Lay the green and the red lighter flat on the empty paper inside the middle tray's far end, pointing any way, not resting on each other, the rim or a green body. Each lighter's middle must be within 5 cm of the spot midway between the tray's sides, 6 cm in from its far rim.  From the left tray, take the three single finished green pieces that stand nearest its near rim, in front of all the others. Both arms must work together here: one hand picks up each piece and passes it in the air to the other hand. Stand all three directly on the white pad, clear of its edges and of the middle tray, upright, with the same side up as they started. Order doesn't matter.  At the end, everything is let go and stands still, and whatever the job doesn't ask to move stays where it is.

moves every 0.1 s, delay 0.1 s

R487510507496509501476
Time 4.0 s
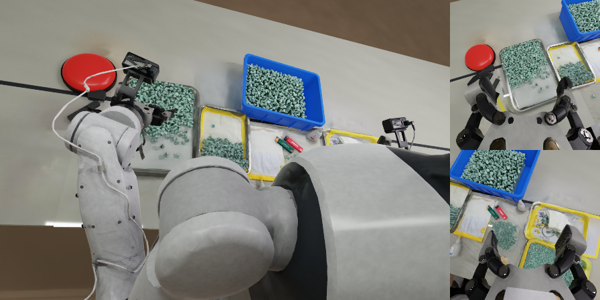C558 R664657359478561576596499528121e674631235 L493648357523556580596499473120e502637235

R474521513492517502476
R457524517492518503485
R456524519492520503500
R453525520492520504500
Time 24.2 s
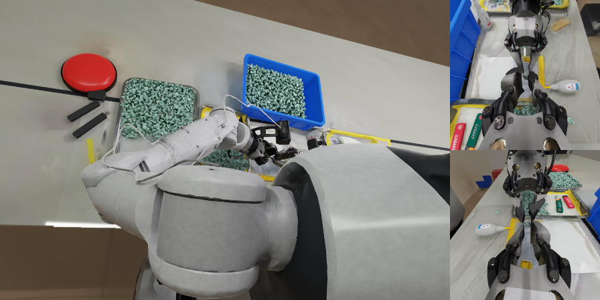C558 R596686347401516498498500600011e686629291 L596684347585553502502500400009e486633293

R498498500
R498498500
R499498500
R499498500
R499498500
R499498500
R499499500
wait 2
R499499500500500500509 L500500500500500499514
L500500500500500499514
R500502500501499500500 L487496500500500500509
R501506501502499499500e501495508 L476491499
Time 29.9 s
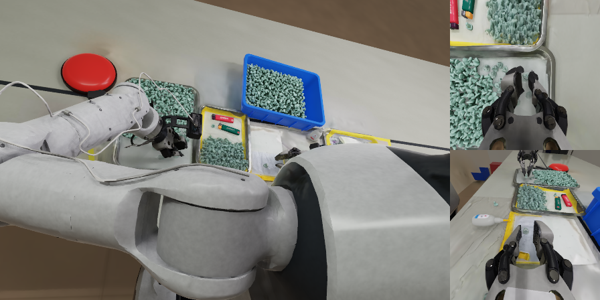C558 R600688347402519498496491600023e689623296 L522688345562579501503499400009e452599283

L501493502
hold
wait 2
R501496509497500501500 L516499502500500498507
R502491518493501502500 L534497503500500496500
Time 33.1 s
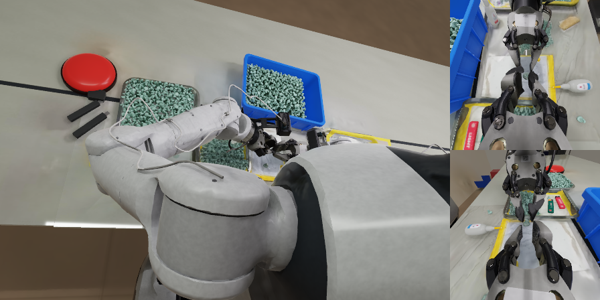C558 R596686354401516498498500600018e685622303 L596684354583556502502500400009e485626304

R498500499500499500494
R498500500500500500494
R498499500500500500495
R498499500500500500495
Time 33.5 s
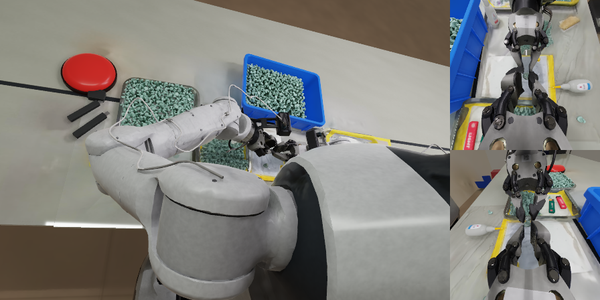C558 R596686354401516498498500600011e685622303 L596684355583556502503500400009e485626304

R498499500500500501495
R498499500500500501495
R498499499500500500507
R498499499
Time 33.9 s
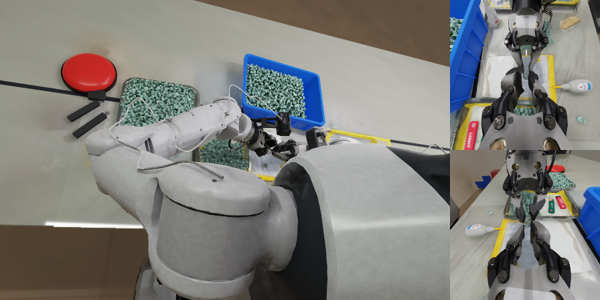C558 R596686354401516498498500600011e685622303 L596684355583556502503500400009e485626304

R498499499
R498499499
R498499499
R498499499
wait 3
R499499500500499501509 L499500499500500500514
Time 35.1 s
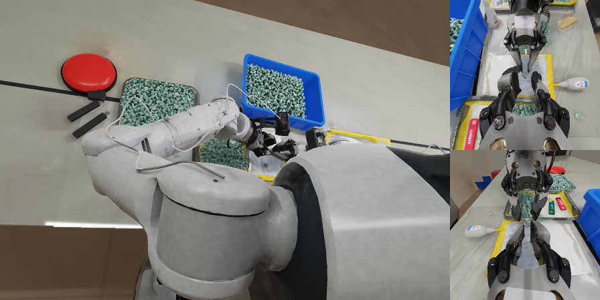C558 R595685354401515498498499600011e684622304 L591682354583556502502500400021e480624302

R503509500 L458494502497483502500
R503509500501500499500e498498506 L457497498496480503500
R503508500e498497506 L459499499496478504500
R504507501501499498500 L460501497496477503500
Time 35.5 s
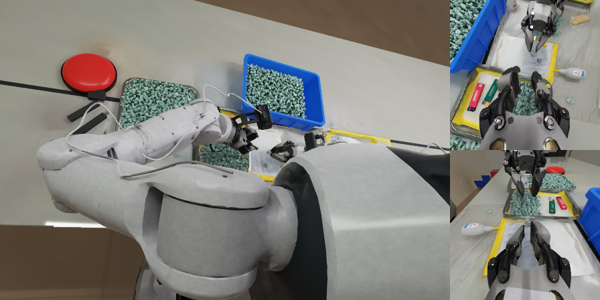C558 R595688353401515498497497600011e683622305 L574680355577560523531496405021e468620291

R504506502502500498500 L459502496496477503500e477491465
R503506502 L459503496495477504500e481491467
R503507501501500499500 L460502497496476503500
R503507500 L459503497496476503500
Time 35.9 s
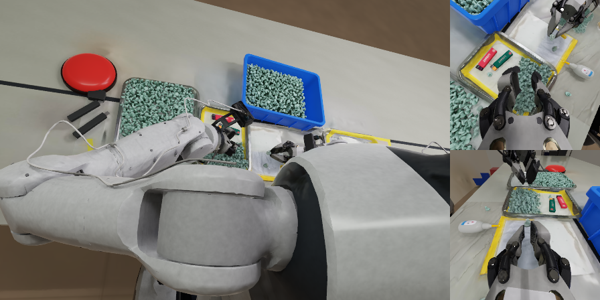C558 R595689354401516498497495600011e683622306 L557680355562564545563494423021e460616279

R503507500501500499500 L459504496495477503500
R503506500 L460503497496477504500
R503506500501500498500 L460503497496477504500
R503506500 L461503496495477503500
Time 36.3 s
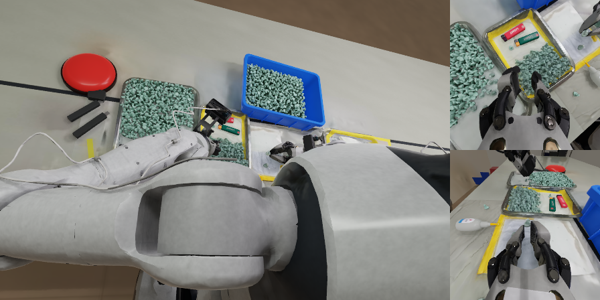C558 R596690354401516498497493600011e682623306 L540682354540570559587493450021e456611271

R503507499 L460502497496476503500
R503507499501500499500 L460503498496477503500e500501483
R503506500 L461505498496477503500e502505484
R503505500 L461510498496476503500
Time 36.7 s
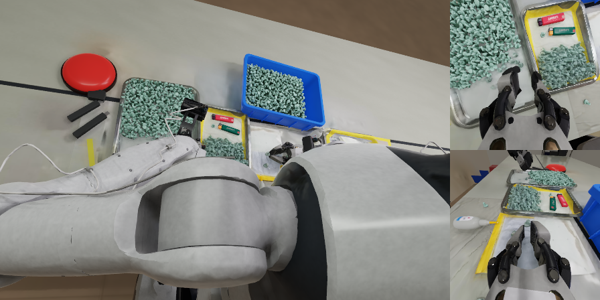C558 R596691354401516498497492600011e681623306 L522683353513575565599496485021e455611266

R503505500 L464513497496477503500
R503505500 L470517499496479503500
R503506500501500499500 L476520500497481502500e519526488
R503505499 L484518500498489501500e517521484
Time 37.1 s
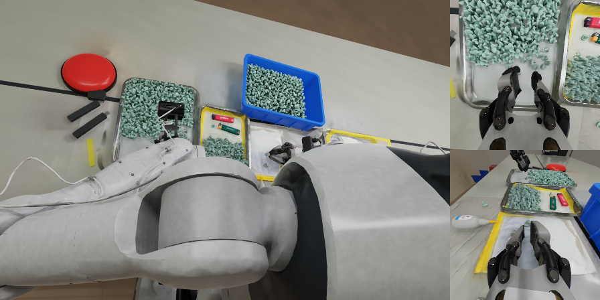C558 R596692354401516498496491600011e681624306 L509689353490578562599500515021e459616262

R503505499 L488517498498495500500
R503504500 L493509499
R503504500 L497503499
R503504500
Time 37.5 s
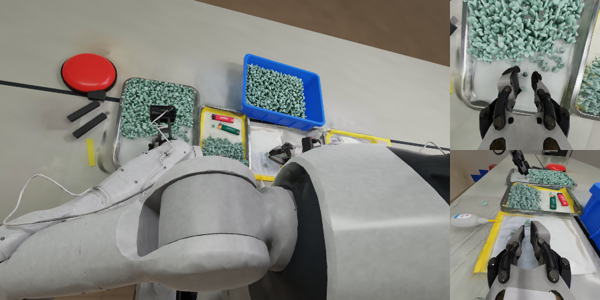C558 R596692354401516498496491600011e681624306 L506693352488579560598500519021e462620259

R503504500
R503504499
R503504499
R503504499
R503504499
R503504499
R502503500
R502503500
R502503500
R502503500
R502503499
R502503499
R501503499
R501503499
R501502499
R501502499
R502502500
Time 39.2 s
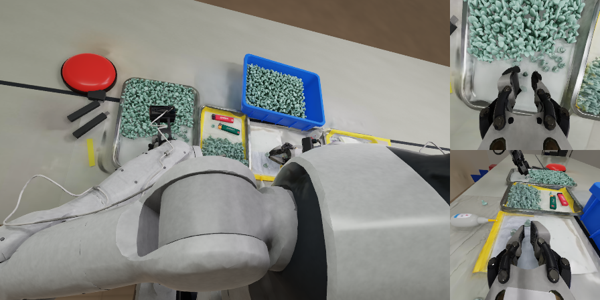C558 R596693354401516498496491600011e681624306 L506693352488579560598500520021e462620259

R502502500
R502502500
R502502500500500499514 L501505501
R502502500500500499513 L501509501
R507492500500500499508 L501510501500500500494
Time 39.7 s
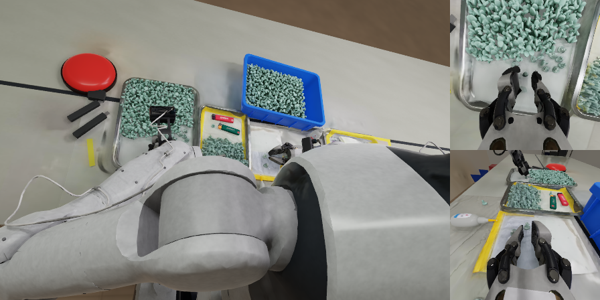C558 R596693354401516498496491600023e682623306 L506695352488579560598500520021e463621258

R513482500 L500509501501500500494e511511489
R510484502 L500505500501500500489e509509489
R503491504 L499504497499499500491
R499496503 L499501500499500500493
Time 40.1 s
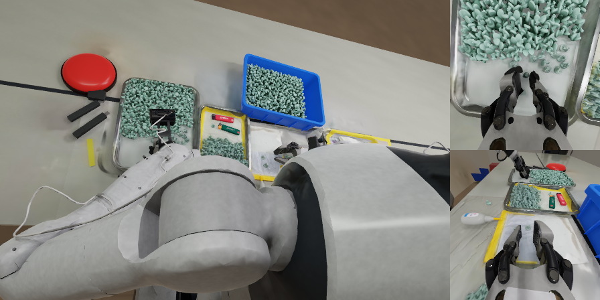C558 R600689353402518497496492600023e685621305 L507697352488579561598500519009e466623256

R500496503 L499500500500500500495
R500496503 L499500500500500500495
R500497504 L500500500500500500495
R499497504 L500491500500500500504
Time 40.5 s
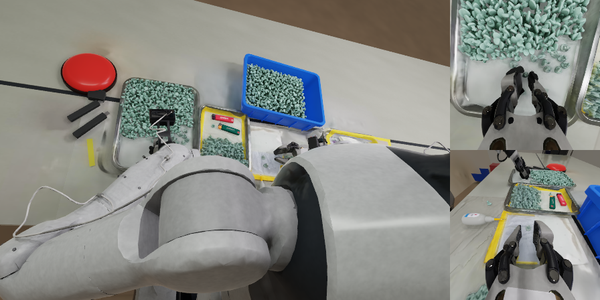C558 R600689353402518498496492600023e685621305 L507697352488579561598500519008e465623256

R499496504 L500482500
R499496503 L503472501
R499496503 L508466502e501500498
R499496503 L506477503e505504495
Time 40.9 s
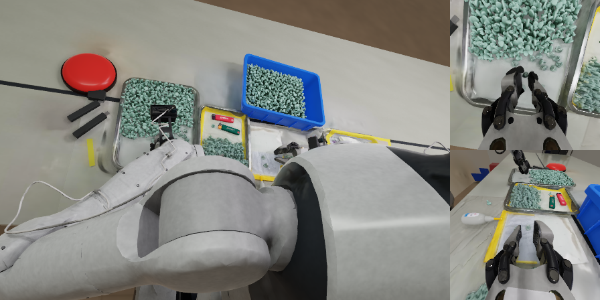C558 R600689353402518498496492600023e685621305 L508688352487579560598501519008e464621257

R499496503 L504493501
R499496503
R499497503
R500498502
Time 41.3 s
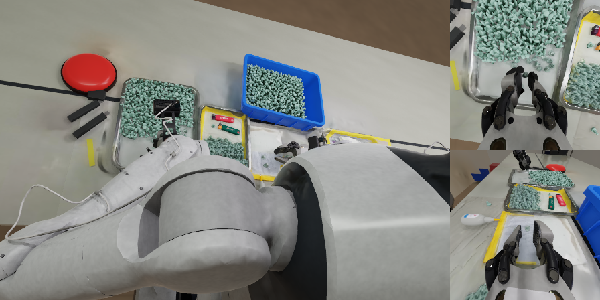C558 R600689354402518498496491600023e685621305 L508686352488579561598500520008e464622256

hold
hold
R501495510497501501500 L518498502502510499507
R503490519494501502500 L535496503504521497500
R503490520495501501500 L541496503504525496500
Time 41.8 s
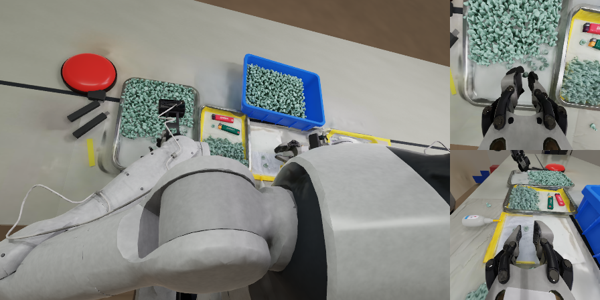C558 R600687357401516497497497600023e684620306 L516685354500577564600497504008e464622256

R502492517496501501500 L541496503504525497500e502502500
R501496509 L541497504505525497500e503504503
R500499504 L542498503504524496500
L542498504504525496500
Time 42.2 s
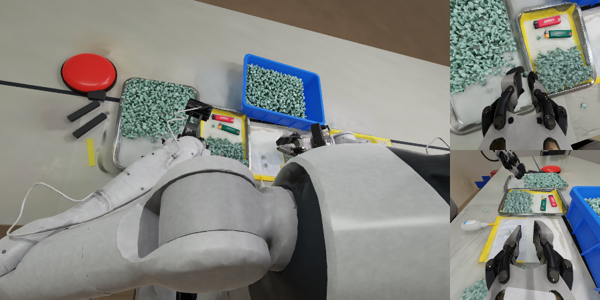C558 R601685361401516498498500600023e682620309 L535684355528572563594493466008e465622259

Re501495505 L542497505505525496500
Re501494506 L541498505505524497500
L542498505505525497500
L542498506505525496500
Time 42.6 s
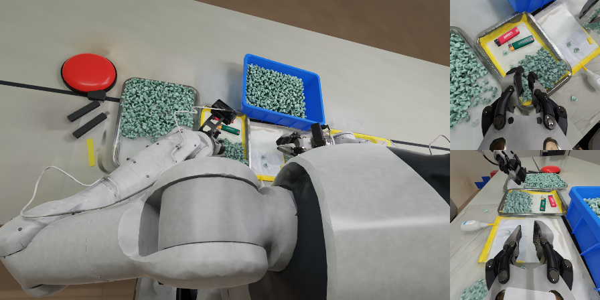C558 R601685361401516498498500600023e682619310 L554683356555566552573492433008e467625267

L541499507505525496500e519514526
L542500507505525496500e523515529
L542500507505524496500
L542500507505524497500
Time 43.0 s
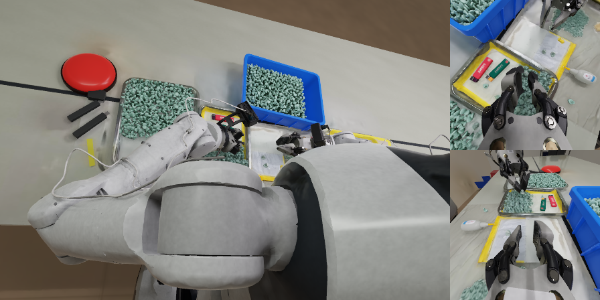C558 R601685361401515498498500600023e682619310 L572683358575559531542494410008e475630280

Re501495505 L543500506505525497500
Re501494505 L542501507504524496500
L540502507504524496500
L532502507503514498500
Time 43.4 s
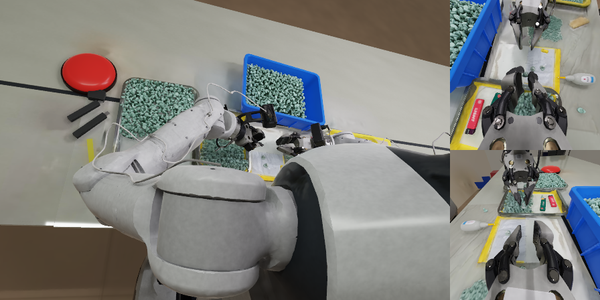C558 R601685361401515498498500600023e682618311 L589683359585553504506499400008e486632294

L525501506501504500500
L513501501e506496511
L504500501e498495507
L497501502
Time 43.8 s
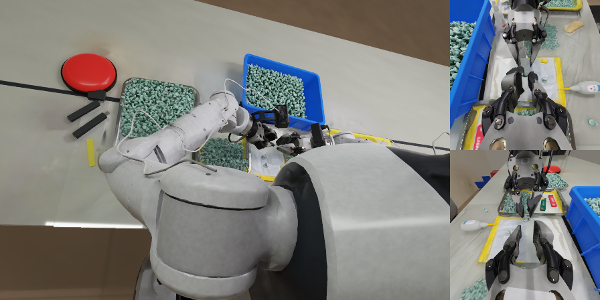C558 R601685361401515498498500600023e682618311 L596683361585553502502500400008e492631302

L498501501
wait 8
R494500500
R488501501
R487502500500500500495
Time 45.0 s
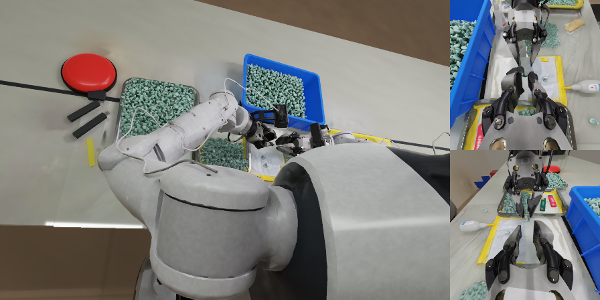C558 R599685361401516498498500600023e681618312 L596683361585553502502500400008e492631302

R489501500500500500495
R494501499500500500494
R497500499500500500494
R499501499500500500494
